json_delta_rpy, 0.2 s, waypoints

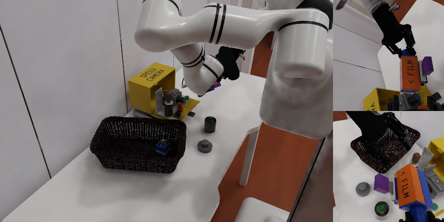R 292 -154 186, 34 55 -77, 90 -43 9, 28. L 313 -22 217, 40 -72 -57, -58 28 -76, 56. Camera -50 783 731, 42 -70 -58, -86 -51 0

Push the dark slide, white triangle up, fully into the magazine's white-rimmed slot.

{"right": {"position": {"x": 20.5, "y": -15.9, "z": -6.7}, "rotation": {"roll": -1.8, "pitch": -6.2, "yaw": 3.5}, "grip": 0.00}, "left": {"position": {"x": 6.3, "y": -6.7, "z": -1.8}, "rotation": {"roll": -0.7, "pitch": 3.5, "yaw": 6.9}, "grip": 0.71}}
